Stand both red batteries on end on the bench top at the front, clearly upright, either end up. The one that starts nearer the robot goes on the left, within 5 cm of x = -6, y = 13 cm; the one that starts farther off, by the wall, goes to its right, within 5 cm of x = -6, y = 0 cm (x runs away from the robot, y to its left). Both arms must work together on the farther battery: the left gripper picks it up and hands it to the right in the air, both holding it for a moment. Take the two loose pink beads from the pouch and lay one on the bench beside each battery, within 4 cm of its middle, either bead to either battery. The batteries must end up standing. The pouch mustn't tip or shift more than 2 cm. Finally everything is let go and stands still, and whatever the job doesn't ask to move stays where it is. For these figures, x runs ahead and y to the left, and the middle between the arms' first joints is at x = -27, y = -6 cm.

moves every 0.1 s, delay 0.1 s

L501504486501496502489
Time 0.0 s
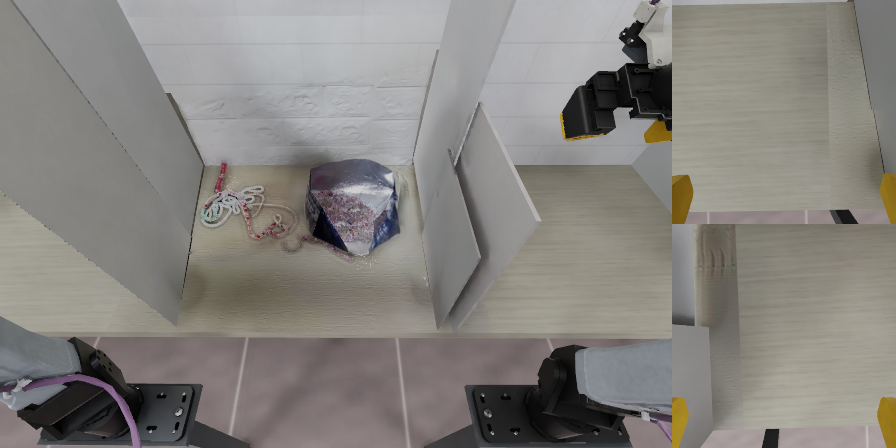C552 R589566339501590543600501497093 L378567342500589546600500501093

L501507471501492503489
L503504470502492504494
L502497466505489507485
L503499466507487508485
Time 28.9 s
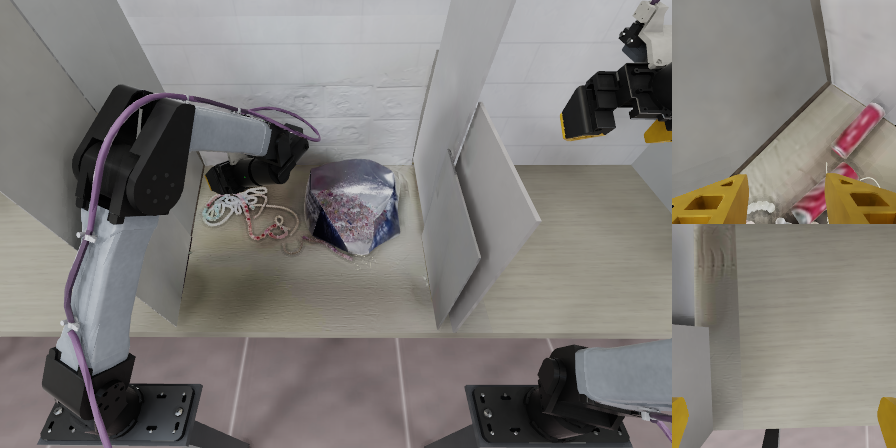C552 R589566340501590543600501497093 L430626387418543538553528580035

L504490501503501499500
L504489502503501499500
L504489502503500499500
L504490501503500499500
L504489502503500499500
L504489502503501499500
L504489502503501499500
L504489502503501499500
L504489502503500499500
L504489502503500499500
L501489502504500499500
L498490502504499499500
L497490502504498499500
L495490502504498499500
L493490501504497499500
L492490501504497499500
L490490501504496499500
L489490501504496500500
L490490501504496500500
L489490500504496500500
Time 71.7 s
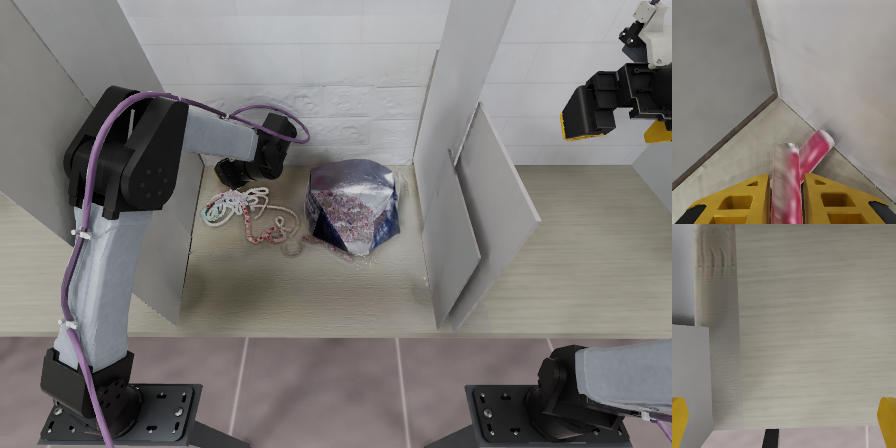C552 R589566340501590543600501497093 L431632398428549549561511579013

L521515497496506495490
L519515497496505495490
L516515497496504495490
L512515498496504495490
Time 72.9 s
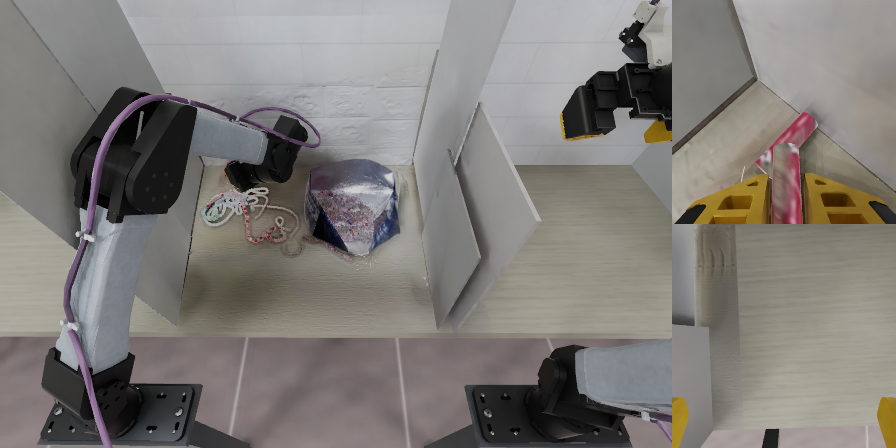C552 R589566340501590543600501497093 L437632398430549552565511576013

L503475502506500500490
L506483501504501500490
L508492500
L510497499
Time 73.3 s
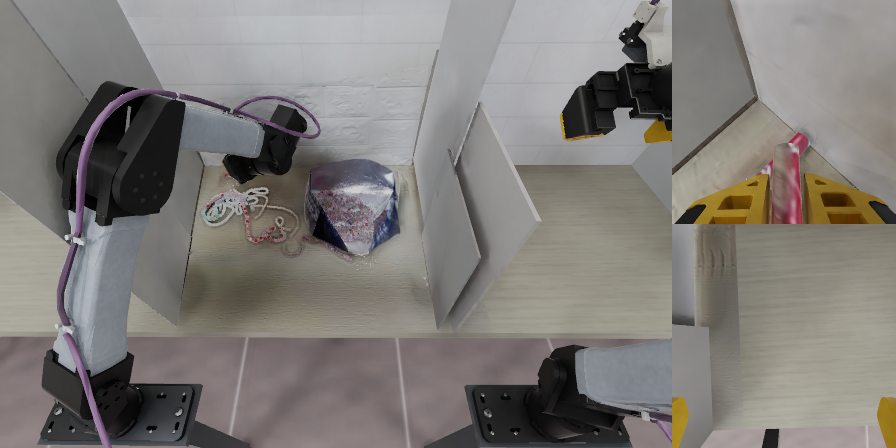C552 R589566340501590543600501497093 L437626399431547555565506576013

L508497499501501501490
L505496500
L502496501
L501496502
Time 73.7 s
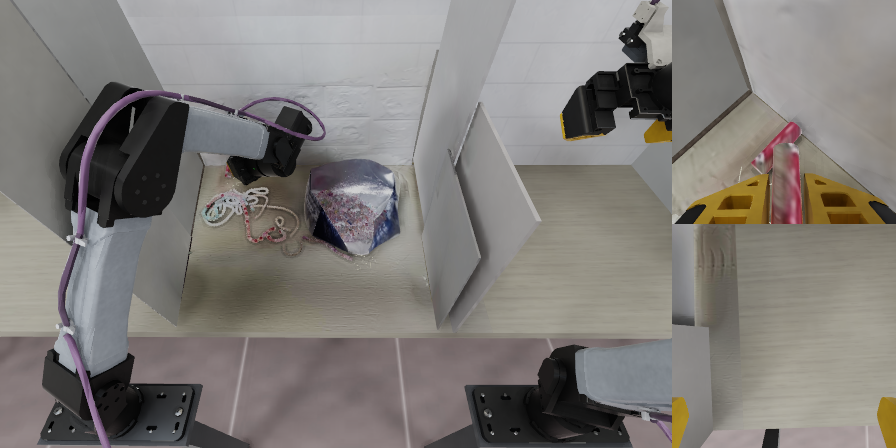C552 R589566340501590543600501497093 L440626398432548556566507574013

L500496502
L500496502
L501496502
L500496502
L500496502
L500496502
L500496502
L500496502
L501496502
L501497502
L501497502
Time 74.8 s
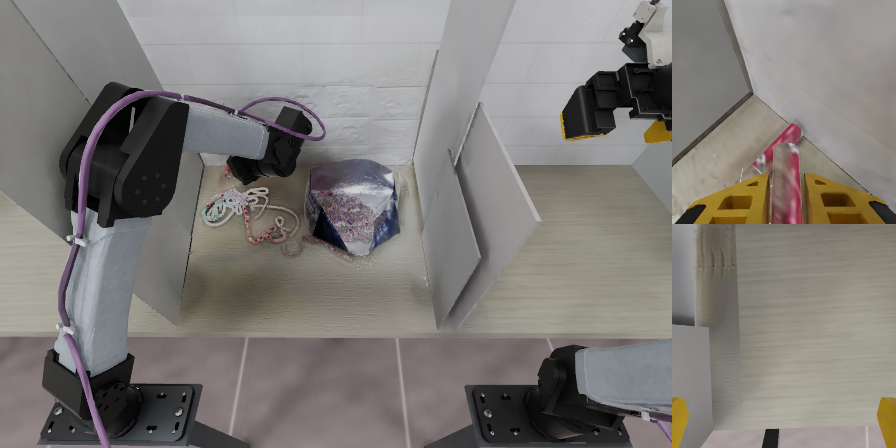C552 R589566340501590543600501497093 L440626398432547556566507575013

L502497502
L502498502
L502498502
L502498502
L502498502
L502498502
L502498502
L501498501
L500500500
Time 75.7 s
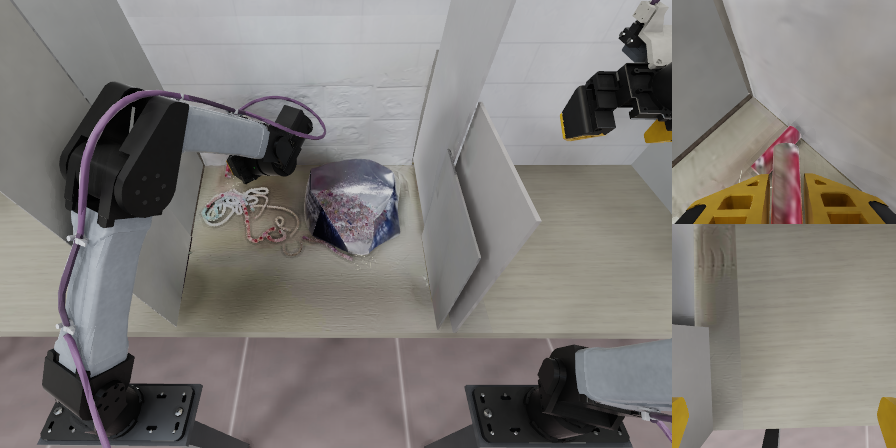C552 R589566340501590543600501497093 L440625398431546556566507575013

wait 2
L497501501
L494501501501498500490
L493501501
L492502501
L489502502500497500490
L489502502
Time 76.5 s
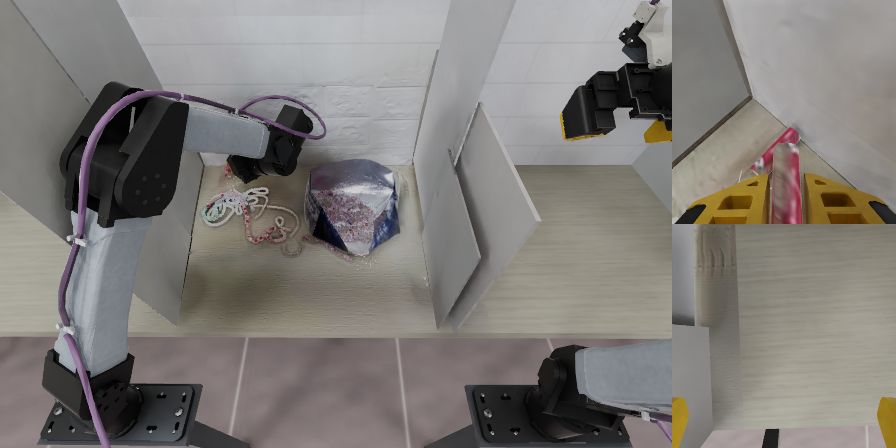C552 R589566340501590543600501497093 L440625398431546556566506575013

L486502502500496500490
L485503503500496500490
L487503503500497500490
L487504502500497500490
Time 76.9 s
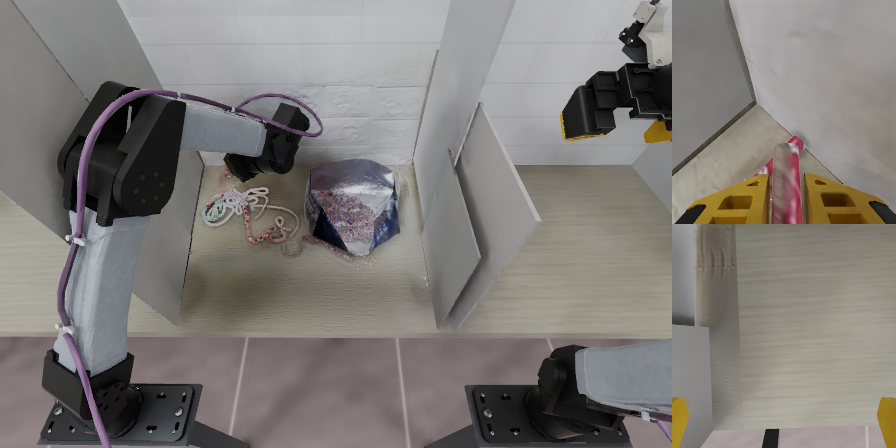C552 R589566340501590543600501497093 L438624399430546555564505577013

L486504502500496500490
L487505502500497500490
L486505502500496500490
L486505502499496500490
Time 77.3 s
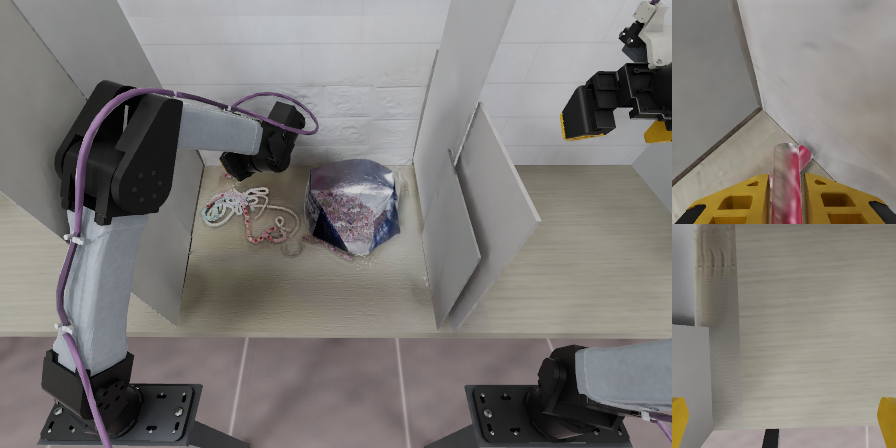C552 R589566340501590543600501497093 L435624399429545554562505578013

L487506502499496501490
L486506502499497501490
L485509501498497501490
L484510500498496501490
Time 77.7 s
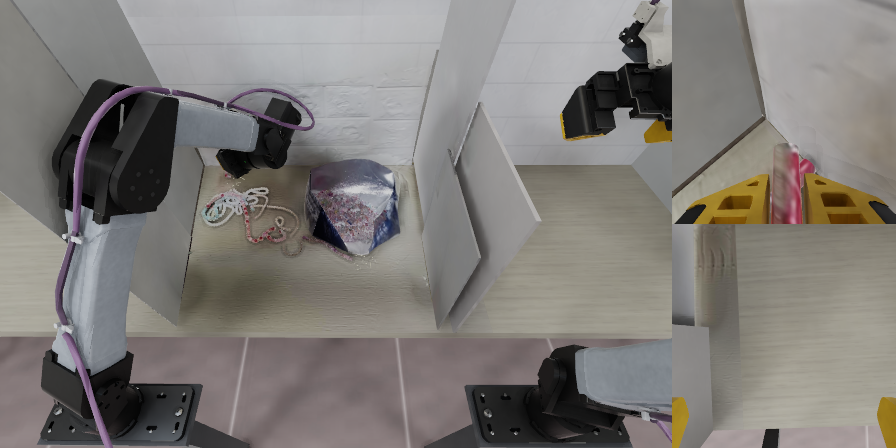C552 R589566340501590543600501497093 L433623400428545553560503580013

L483511500497496501490
L485511500498497501490
L489510500498498501490
L492511500498498501490
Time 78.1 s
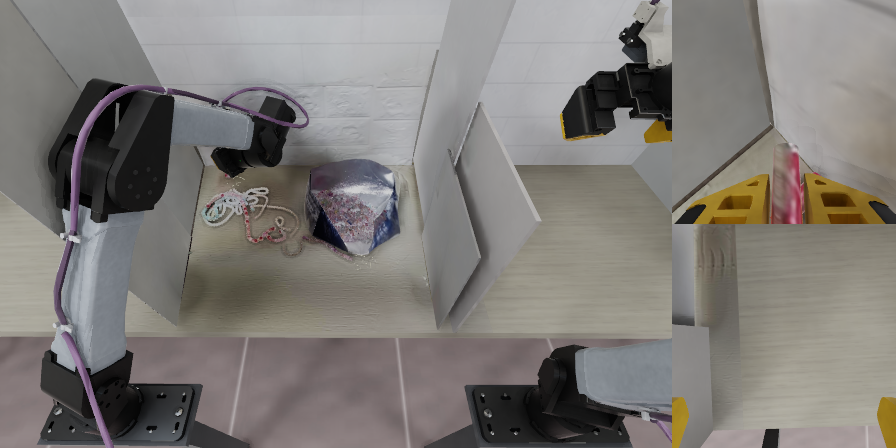C552 R589566340501590543600501497093 L430623401427545551558503581013

L493514498496499501490
L493517498496499501490
L493517498496499501490
L493520498495499502490
L493523497494499502490
L493524497494499502490
L493526497494499502490
L493529497493499502490
L493529497493499502490
L493530497493499502490
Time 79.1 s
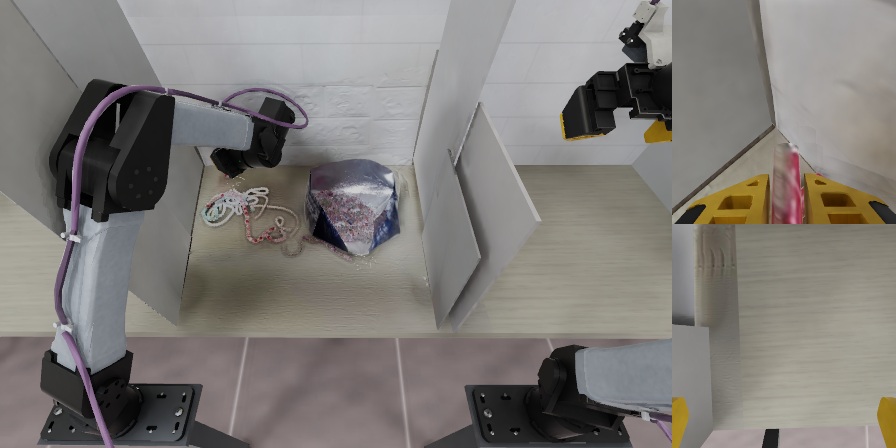C552 R589566340501590543600501497093 L430624400426545551558504581013

L493529497493499502490
L493527497494499502490
L493528497494499502490
L493529497494499502490
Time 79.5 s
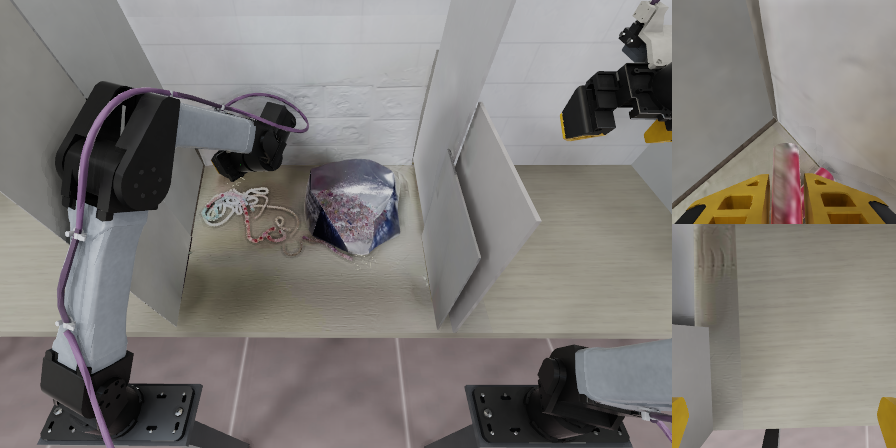C552 R589566340501590543600501497093 L430626400426545550558506581013

L493528496494499502490
L492529496493499502490
L492530495493499503490
L492529496493499503490
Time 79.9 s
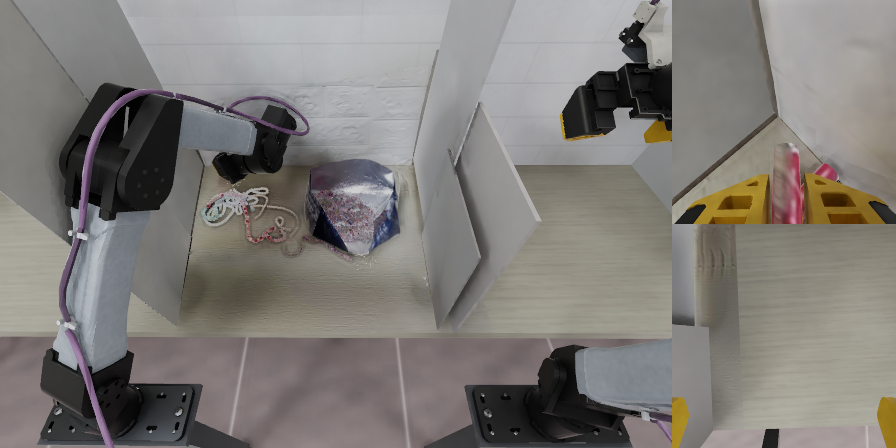C552 R589566340501590543600501497093 L430628400426546549558507581013

L492530495493499503490
L492530495493499503490
L492527496494499502490
L492528495493499502490
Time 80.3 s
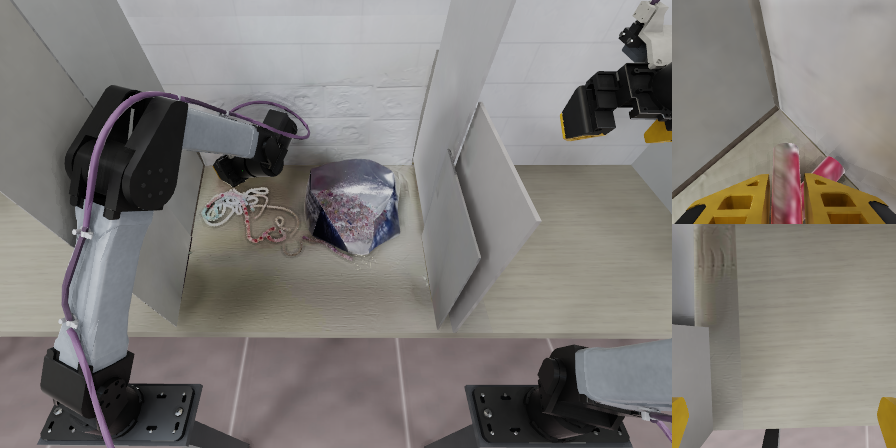C552 R589566340501590543600501497093 L430630399425546548558509581013

L492529495493499502490
L492529495493499502490
L492530495493499502490
L492530495493499502490
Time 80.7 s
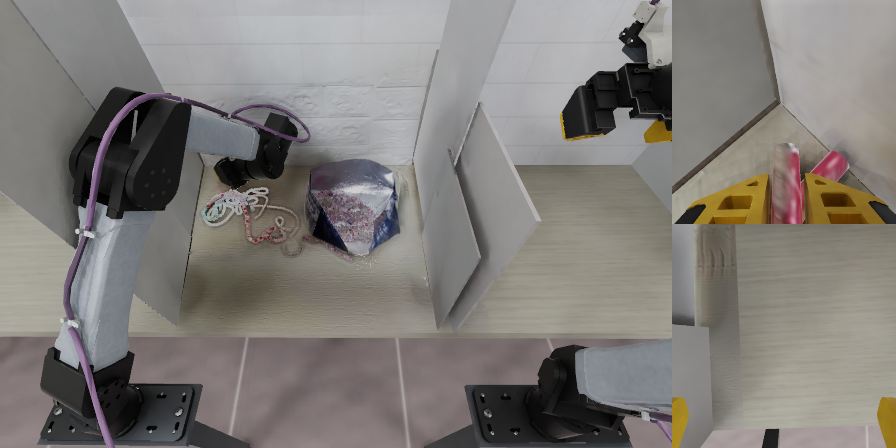C552 R589566340501590543600501497093 L429632399425546548558511581013

L492528495494499502490
L492528495493499502490
L493528495493499502490
L493528495493499501490
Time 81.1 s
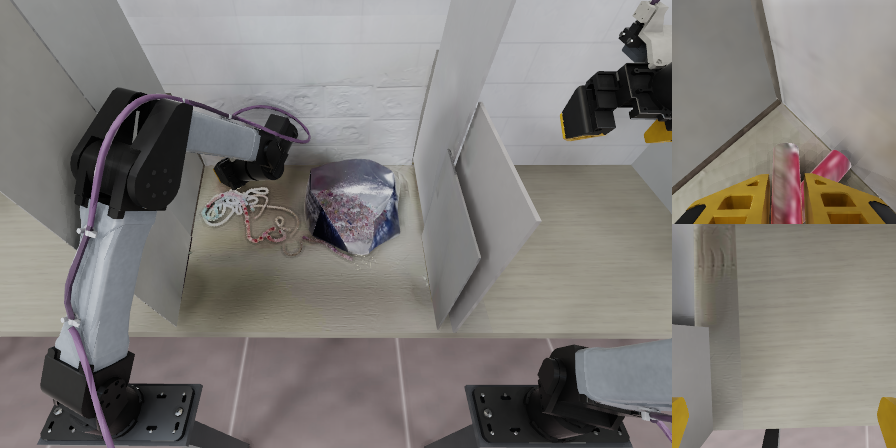C552 R589566340501590543600501497093 L429632399425545547558511581013

L493529495493499501490
L493528494493499501490
L493528494493499501490
L493528494493499501490
L493528494493499501490
L493528494493499501490
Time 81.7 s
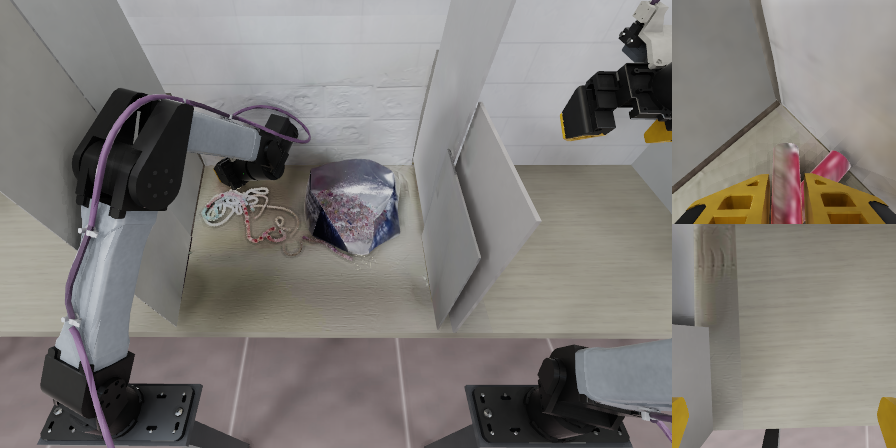C552 R589566340501590543600501497093 L429632399424545547557511581013

L500500500500500500490
L500500500500500500490
hold
hold
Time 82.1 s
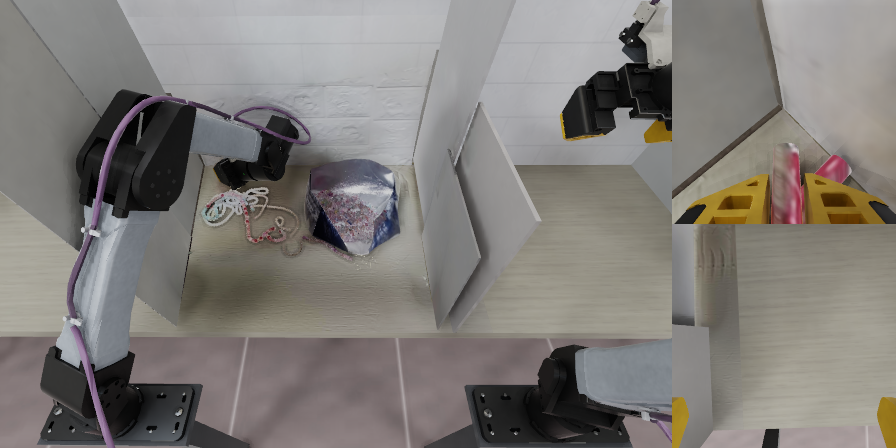C552 R589566340501590543600501497093 L428632400423543547556511582013

L504507500498502495490
L508513501496503491490
L508513501496503492490
L508513501496503492490
L510512499496504493490
L513512498496504494490
L517512497496505494490
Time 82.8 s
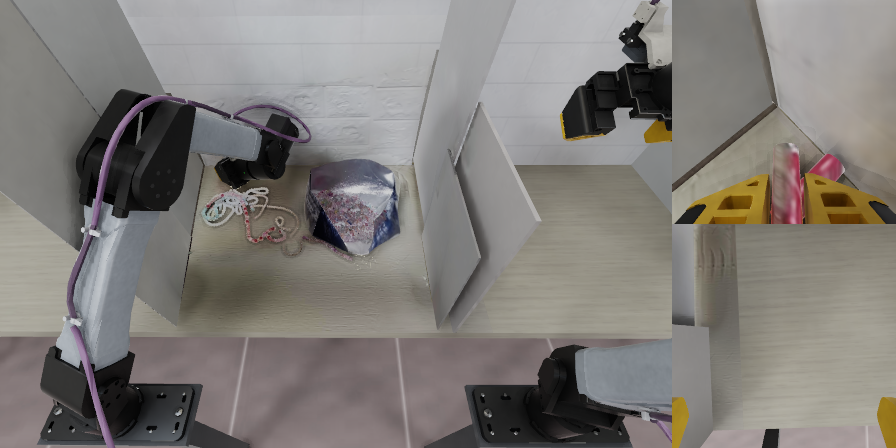C552 R589566340501590543600501497093 L429632400424544547557510582013

L520512497496506494490
L523512496496507494490
L525512496496507494490
L525512495496507495490
L523512495496507495490
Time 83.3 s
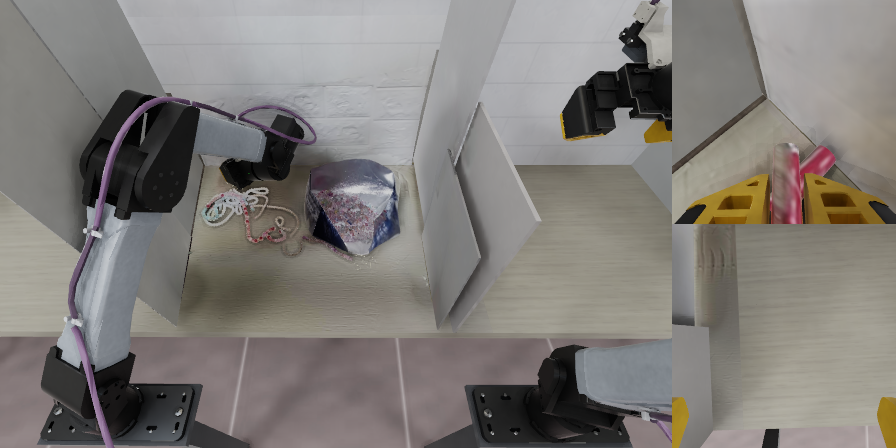C552 R589566340501590543600501497093 L433632400426545550559509580013

L522512495496506495490
L521512494496506496490
L521512494495506496490
L521512494495506496490
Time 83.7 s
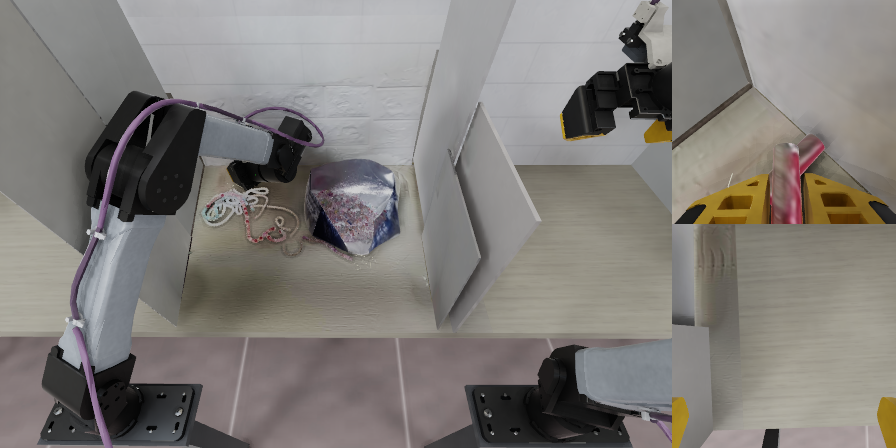C552 R589566340501590543600501497093 L437632400428545552562509578013

L516512494495505496490
L512511495495504496490
L508511495495503497490
L507511495496503497490
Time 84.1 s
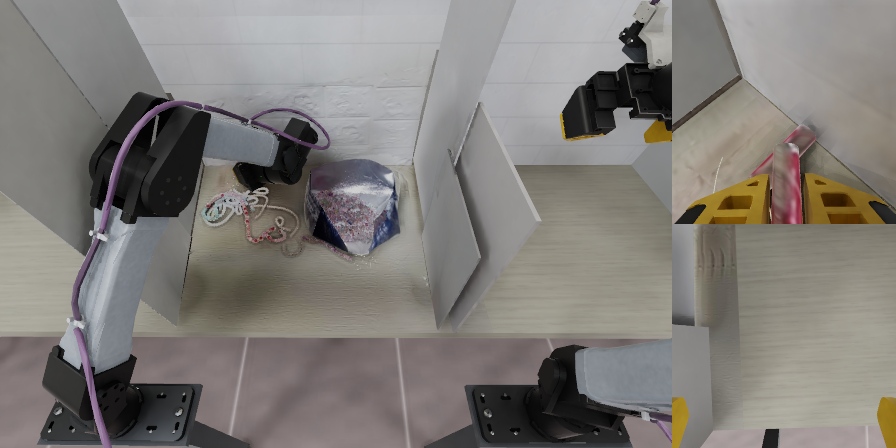C552 R589566340501590543600501497093 L441632400429545554564509576013

L503507495497502500490
L500502495499501503490
L502494496500501502490
L503486498502501501490
L504478498504501500490
L505470499505501499490
L508471499505502499490
L510471498505502499490
L512473498505503499490
L513475497505503499490
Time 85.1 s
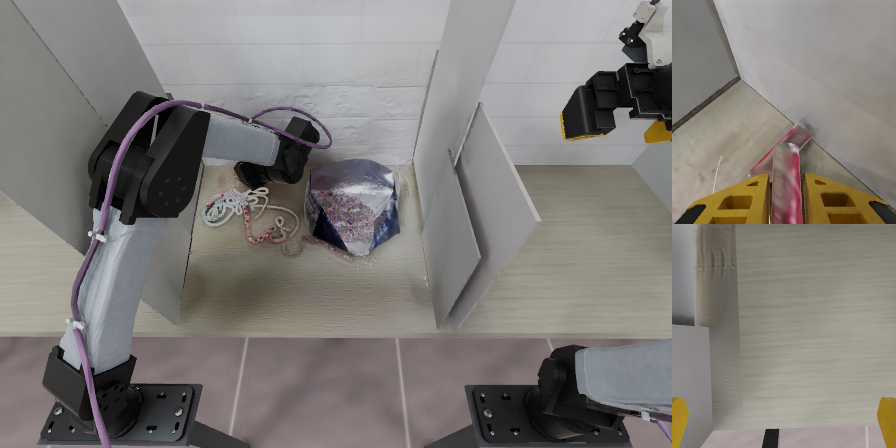C552 R589566340501590543600501497093 L442631399430545555565508576013

L511476498505502499490
L508476498505502499490
L505476499505501499490
L503476499505501499490
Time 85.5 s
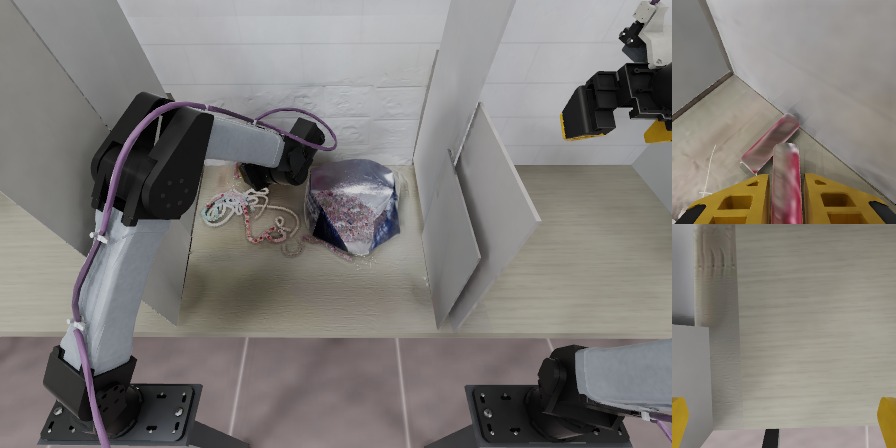C552 R589566340501590543600501497093 L445631399431545557566508574013

L503476499505501499490
L503476499505501499490
L502477499504501499490
L502478499504501499490
L502479500504500499490
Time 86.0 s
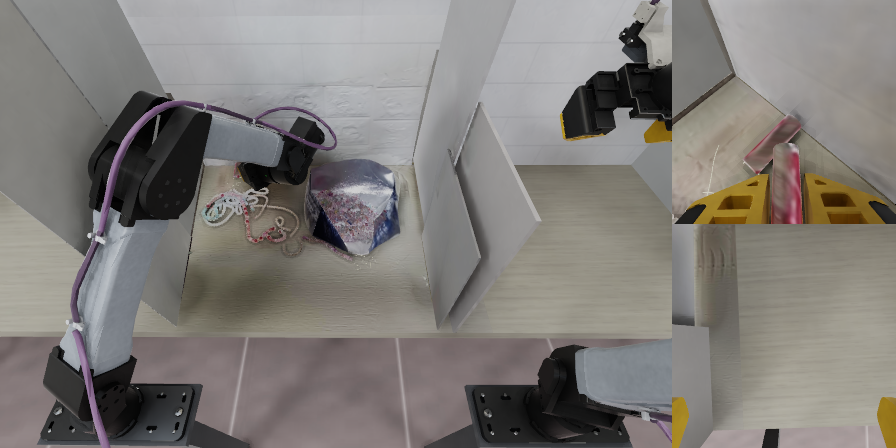C552 R589566340501590543600501497093 L445629399431545557566507574013

L502484500
L502486499
L502486500503500500490
L503486500503500500490
L502486500503500500490
L502486500503500500490
L502486500503500500490
L502486500503500500490
L502486500503500500490
L502486500503500499490
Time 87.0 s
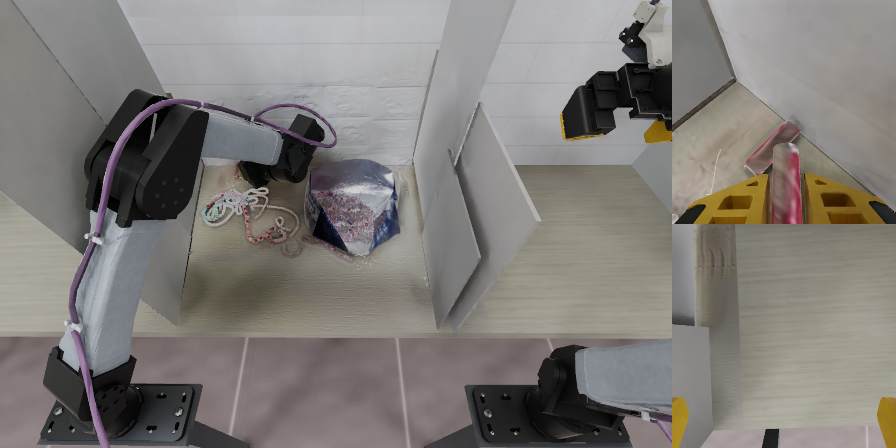C552 R589566340501590543600501497093 L445628399431545557567507574013

L501488501
L500493501
L500498500
hold
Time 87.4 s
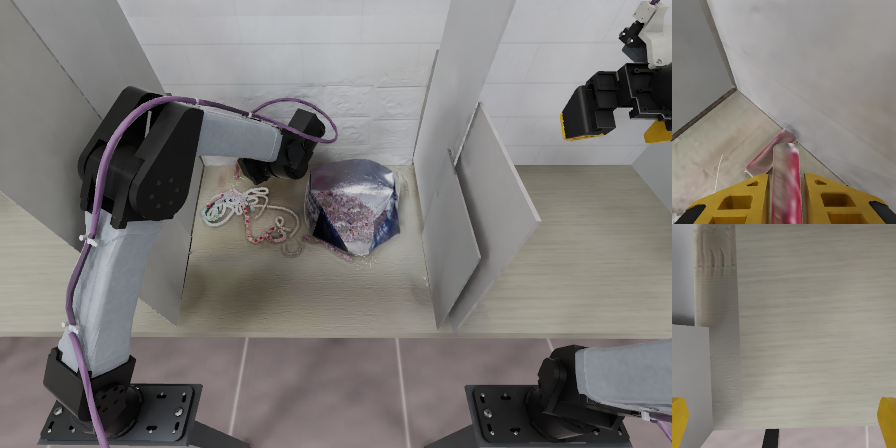C552 R589566340501590543600501497093 L445625399432544558567505574013

hold
L502492497496504501490
L505485494492508502490
L508475488486513503490
L512470485481517503490
L513474481477520504490
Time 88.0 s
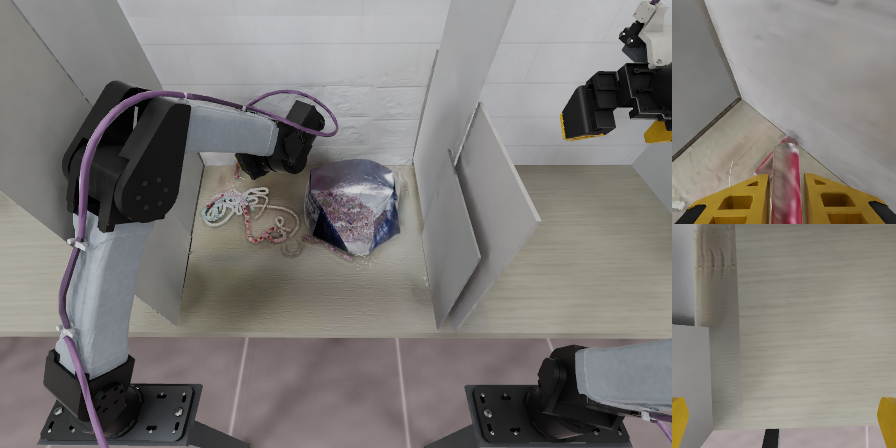C552 R589566340501590543600501497093 L446618397434545560570508571013

L513480478475522505490
L513490475473523506490
L513496472472524506490
L514501471472524506490
